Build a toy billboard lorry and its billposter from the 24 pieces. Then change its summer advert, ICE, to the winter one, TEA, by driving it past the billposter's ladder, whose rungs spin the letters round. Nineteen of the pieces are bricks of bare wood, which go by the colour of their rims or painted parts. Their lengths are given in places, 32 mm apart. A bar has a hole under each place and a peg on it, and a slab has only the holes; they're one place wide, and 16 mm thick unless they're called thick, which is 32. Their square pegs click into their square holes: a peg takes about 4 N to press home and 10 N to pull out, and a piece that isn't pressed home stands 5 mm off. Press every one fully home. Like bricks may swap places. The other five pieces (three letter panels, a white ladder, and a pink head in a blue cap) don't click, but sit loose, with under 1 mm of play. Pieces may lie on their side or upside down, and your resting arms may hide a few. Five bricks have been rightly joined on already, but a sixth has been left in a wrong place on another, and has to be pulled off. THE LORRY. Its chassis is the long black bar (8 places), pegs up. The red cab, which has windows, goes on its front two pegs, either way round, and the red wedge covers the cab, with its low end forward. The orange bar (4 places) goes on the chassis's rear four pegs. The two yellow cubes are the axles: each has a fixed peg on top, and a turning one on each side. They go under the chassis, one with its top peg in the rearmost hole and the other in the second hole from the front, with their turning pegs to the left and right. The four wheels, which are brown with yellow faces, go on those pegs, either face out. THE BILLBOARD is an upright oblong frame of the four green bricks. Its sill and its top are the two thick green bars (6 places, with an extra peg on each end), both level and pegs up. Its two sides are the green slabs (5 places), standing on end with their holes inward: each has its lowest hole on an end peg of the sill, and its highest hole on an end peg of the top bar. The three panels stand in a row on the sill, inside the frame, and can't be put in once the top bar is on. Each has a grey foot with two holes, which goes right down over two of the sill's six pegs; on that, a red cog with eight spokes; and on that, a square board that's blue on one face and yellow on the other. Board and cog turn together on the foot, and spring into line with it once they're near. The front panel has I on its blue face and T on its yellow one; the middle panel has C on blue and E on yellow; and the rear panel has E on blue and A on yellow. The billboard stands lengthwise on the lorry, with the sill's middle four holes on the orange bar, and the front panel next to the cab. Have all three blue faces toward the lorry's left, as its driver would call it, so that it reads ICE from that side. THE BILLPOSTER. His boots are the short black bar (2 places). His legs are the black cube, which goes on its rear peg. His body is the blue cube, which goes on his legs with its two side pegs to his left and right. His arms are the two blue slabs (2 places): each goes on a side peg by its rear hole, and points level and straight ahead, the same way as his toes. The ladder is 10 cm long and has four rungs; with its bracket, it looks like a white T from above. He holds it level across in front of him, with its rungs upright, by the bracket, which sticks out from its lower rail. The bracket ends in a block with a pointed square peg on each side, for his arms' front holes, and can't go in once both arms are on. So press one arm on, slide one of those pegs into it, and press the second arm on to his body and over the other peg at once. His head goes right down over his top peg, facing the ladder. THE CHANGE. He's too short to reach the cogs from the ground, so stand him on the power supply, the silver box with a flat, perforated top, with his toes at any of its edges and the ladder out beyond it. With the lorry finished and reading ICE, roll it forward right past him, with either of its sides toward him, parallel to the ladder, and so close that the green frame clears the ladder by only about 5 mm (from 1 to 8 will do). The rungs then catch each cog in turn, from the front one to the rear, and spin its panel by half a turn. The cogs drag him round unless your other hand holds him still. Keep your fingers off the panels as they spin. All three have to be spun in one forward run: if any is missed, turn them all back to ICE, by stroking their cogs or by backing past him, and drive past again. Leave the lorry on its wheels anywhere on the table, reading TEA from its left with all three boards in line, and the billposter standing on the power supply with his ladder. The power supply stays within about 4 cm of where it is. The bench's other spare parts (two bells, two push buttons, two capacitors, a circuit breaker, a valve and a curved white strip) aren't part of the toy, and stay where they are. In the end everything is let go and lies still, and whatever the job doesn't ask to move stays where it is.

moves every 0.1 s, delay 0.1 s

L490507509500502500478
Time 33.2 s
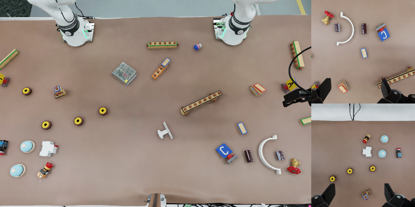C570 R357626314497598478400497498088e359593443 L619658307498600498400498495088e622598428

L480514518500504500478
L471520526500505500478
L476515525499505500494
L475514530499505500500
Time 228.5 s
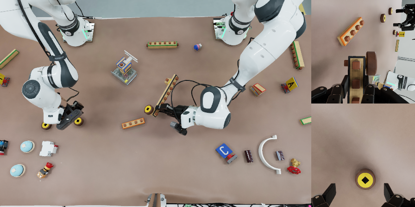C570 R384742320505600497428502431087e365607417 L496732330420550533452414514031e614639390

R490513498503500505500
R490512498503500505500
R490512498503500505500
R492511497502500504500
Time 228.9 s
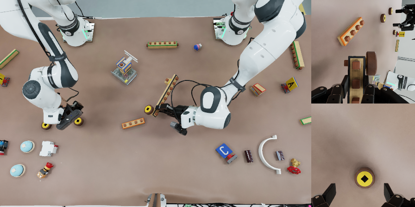C570 R383743320504600498428502431087e365607417 L496732330420550533452414514031e614639390

R495508495501500503500
R498505496
R500501497
hold
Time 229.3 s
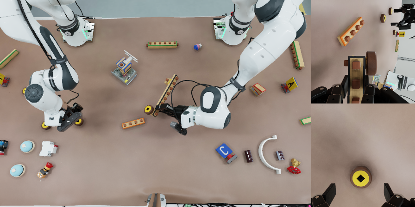C570 R381746319501600500428501431087e365609414 L496732330420550533452414514031e614639390

R501497501
R500497502
R500498503
R499498503
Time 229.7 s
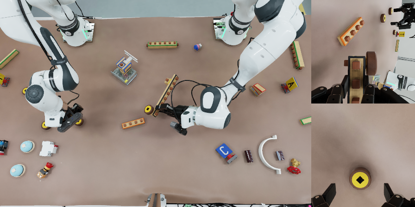C570 R382746319501600500428500431087e365610414 L496732330420550533452414514031e614639390

R499498503
R499498503
R499498503
R500498503
R500509503
R500517504500499500500
R500524504
R500522501
R501524497
R501523495
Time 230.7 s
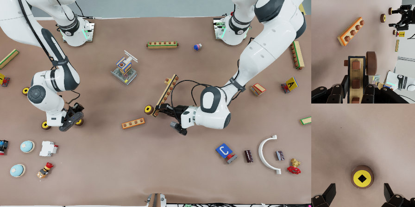C570 R381749321500600501428501431087e365610413 L496732330420550533452414514031e614639390

R501522494
R501521494
R501519494
R501518493
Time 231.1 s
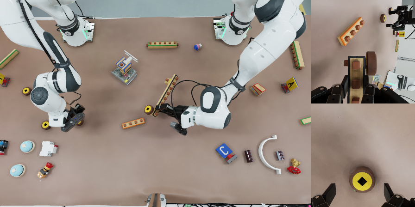C570 R381753321500600502428501431087e366612411 L496732330420550533452414514031e614639390

R501518493
R502517493
R502514493
R502511493
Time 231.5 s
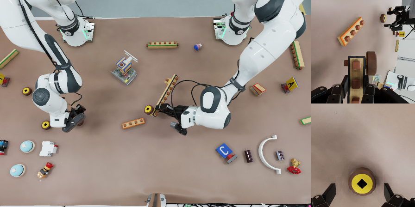C570 R381756322500600502428501431087e366613410 L496732330420550533452414514031e614639390

R501509492
R501508492
R501508492
R501508493
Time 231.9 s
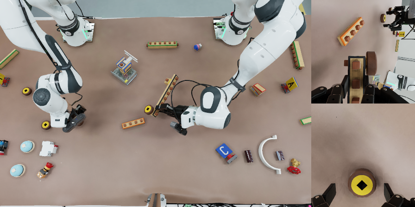C570 R381757321500600501428501430087e366614409 L496732330420550533452414514031e614639390

R501506495
R501504496
R501501496
R500499498
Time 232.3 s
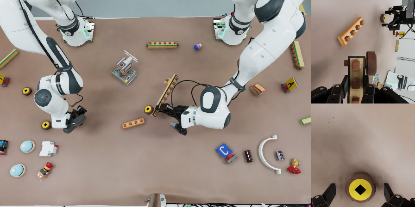C570 R382759320500600500428500430086e366615408 L496732330420550533452414514031e614639390

R500498499
hold
R500499502
R500499502
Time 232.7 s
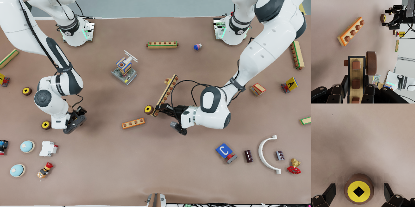C570 R382759319501600499428500430086e366616408 L496732330420550533452414514031e614639390

R500499502
R500499502
R500499502
R500499502
R499499502
R499499502501500500460
R499499502501500500460
R499499502501500500460
R500499501500500500460
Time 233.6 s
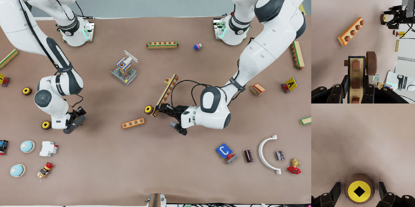C570 R382759319500600500428500430064e366616408 L496732330420550533452414514031e614639390

R500499500500500500460
R500499500500500500460
R500499500500500500460
R500499500500500500460
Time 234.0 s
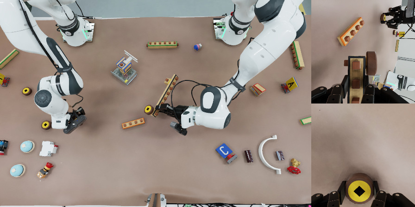C570 R382759320500600500428500430052e366615408 L496732330420550533452414514031e614639390

R500491500 L498489502492503501490
R500484500 L495479504485507502490
R504478501501499498490 L493469506479509502490
R507475502501498497490 L493464509476510501490
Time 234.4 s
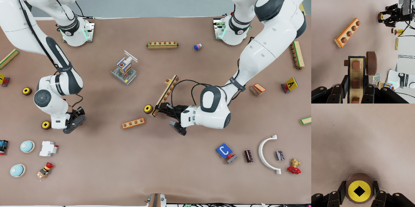C570 R382757320500600500428500430052e366614409 L494728329420550532456414525031e614636391

R516476504503496494490 L495465512474511500490
R524479505505494491490 L499468514473511499490
R531484506506493488490 L501474514473512498490
R534487505507493486490 L503478513473512498490
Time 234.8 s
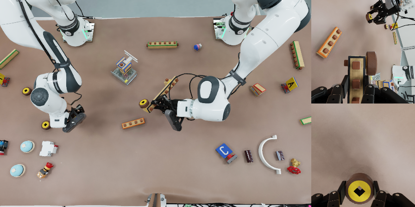C570 R385751321502600503431504428052e365612411 L490717331421554528463420547031e613630394

R536490505507492485490 L503483512473512497490
R537491504507492485490 L502486511474512498490
R539492503507492484490 L502491511474513497490
R540494502507493483490 L501493510474513497490
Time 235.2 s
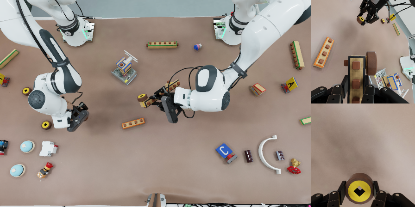C570 R395746324513598512439518423052e364612411 L488710334424560524473437572031e613623399

R541496501507493483490 L501497509474514497490
R541497500506493482490 L500499509473514498490
R541497499506493482490 L500501509474514497490
R541496499506493482490 L500502509474514497490
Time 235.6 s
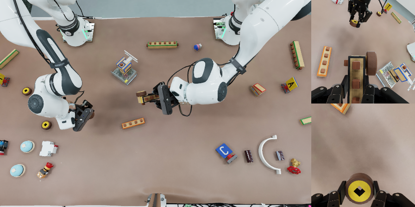C570 R405744326523595520448530420052e363613409 L486709336427565519485456589031e612620402

R541495499506493481490 L500501508474514497490
R542495498506493481490 L499500508474515497490
R543494498505494480490 L498500508474515496490
R543494498505494480490 L498499508474515496490
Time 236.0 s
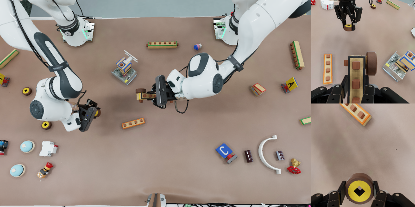C570 R415742328533590528459541418052e362616407 L485710339430569515499478598031e612618403

R543494498505494480490 L497499507474515496490
R542493498505494480490 L496498507474516496490
R543492498505495479490 L496500507474516496490
R543491498505495479490 L496501507474516496490
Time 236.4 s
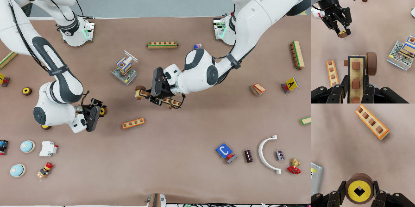C570 R425740330542583535471549418052e361620403 L483710340433574510515501599031e610617404

R543491497504496479490 L496504508475517495490
R543491497504496479490 L496506508475517495490
R543490497504496478490 L496510507475517495490
R542489497504496478490 L496514505475517495490
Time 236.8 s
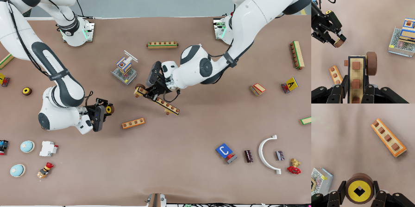C570 R435738332551575542484556419052e360625400 L480713343437577505533521592031e608616405

R542489497504497478490 L496519505475517494490
R542489497504498478490 L495523505475518494490
R543489497504498478490 L494526505476518494490
R542489497504498478490 L493526506477518495490
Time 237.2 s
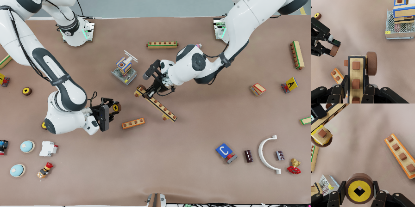C570 R445736334559566548497560420052e360630396 L480720345442581498550537578031e604617406

R533491495503499482490 L493519504483513497490
R527493495502501484490 L492518503485512498490
R522495494502502487490 L492516502486511498490
R520494496501502488490 L491516501487511498490
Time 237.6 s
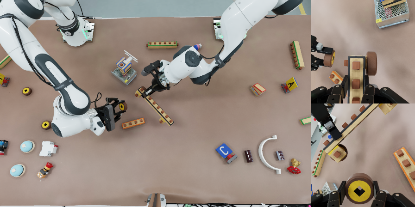C570 R451736336563559551505562422052e360635394 L479726346445583494560544567031e601618406

R519494496501502489490 L491514502488510499490
R516494495501503490490 L491509502491507500490
R515495495501503491490 L489505500492506501490
R515497495501503492490 L487502498493505501490
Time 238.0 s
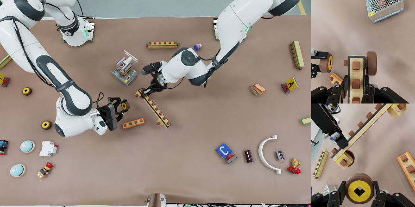C570 R454736337564557552508562422052e360636393 L478730347447585491567548557031e598619406

R516498496501503492490 L485500496493505501490
R518499496501503492490 L483499494493505501490
R517500496500504492490 L483498494494505501490
R516499494500504493490 L485499495495504502490
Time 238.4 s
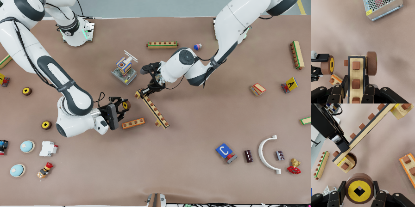C570 R455736338564556553509563423052e361637393 L477731347448585490569549554031e597619406

R514499493500504493490 L487500496496503502490
R513499492500504493490 L490500496497503502490
R512498492499504493490 L490500497497502502490
R512498491499504494490 L490500497497502502490
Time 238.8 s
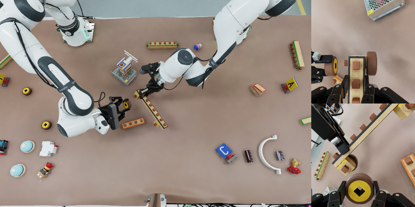C570 R456736338565555553510563423052e361637393 L476731346448585490570549552031e596620406

R512498491499504494490 L491500497497502502490
R510499493500504495490 L491499498498501502490
R506500495500502496490 L493500499
R503500496 L495499500
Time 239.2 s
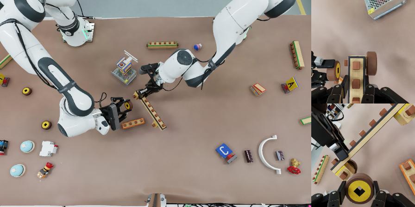C570 R459736337568552551510562422052e361638392 L474731345447584489570551549031e595621405

R500499497 L497499501
R499498498
R499498499 L501498501
R499498501 L501498501
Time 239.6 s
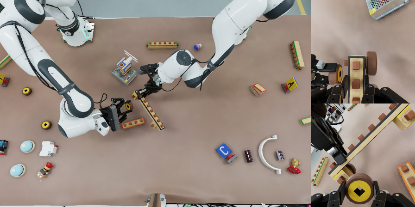C570 R459736336570551550511562422052e360639392 L473731345446583488570552549031e595622405

R499499502 L501499501
R499500502 L501499501
R499500502 L502499501
R499500502 L502499501
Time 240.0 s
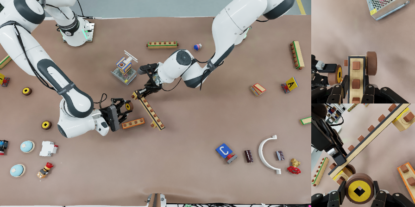C570 R459736336570551550511562422052e360639392 L473731345446583488570552550031e595622405

R499500502 L502499500
R499500502 L502499500
R499496510 L502499500
R499492516 L502499500
R499489521 L502499500
R497488522 L502500501
R496489521 L502500501
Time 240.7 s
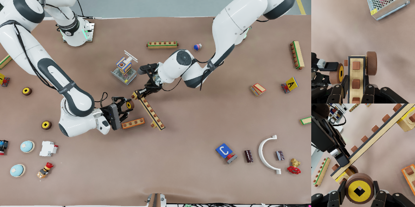C570 R461734339570550552512563423052e360638392 L473730345446583488569552550031e595622405

R495491518499502502490 L501500502
R495494516499502502490 L501500502
R495495515499502502490 L501500502
R496496514 L502501501
